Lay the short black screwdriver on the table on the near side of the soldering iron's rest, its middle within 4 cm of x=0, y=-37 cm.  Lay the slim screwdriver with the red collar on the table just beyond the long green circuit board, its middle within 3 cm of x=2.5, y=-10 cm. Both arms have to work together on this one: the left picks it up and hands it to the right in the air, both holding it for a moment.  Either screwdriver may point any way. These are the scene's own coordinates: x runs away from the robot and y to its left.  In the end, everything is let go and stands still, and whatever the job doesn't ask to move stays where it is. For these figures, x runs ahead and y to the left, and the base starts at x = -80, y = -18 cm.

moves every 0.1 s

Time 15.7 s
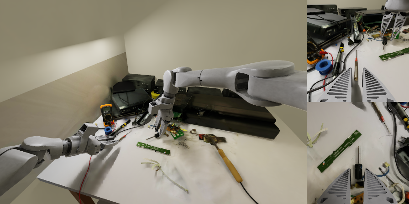C533 R511638382482598492455499589040e578541323 L451638370550559563579499439030e397573232 E500533

R495511501 L501512507
R498512498 L499509505
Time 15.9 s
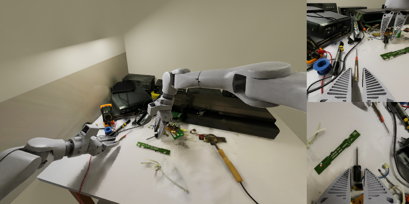C533 R509639382482598492455499589040e577542323 L452640371550559563579499439030e398574233 E500533

R500510499 L498507503
R501509500e497496501 L499506502
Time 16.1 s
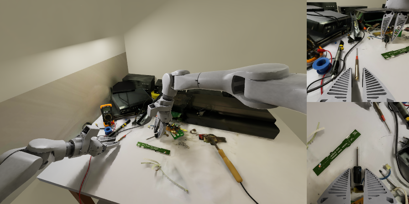C533 R510642382482598492455499589040e577542323 L451641371550559563579499439030e398574233 E500533

R501506500500499500460e498494502 L499504501501500500470
R499498504501499500460 L499501501501500500470
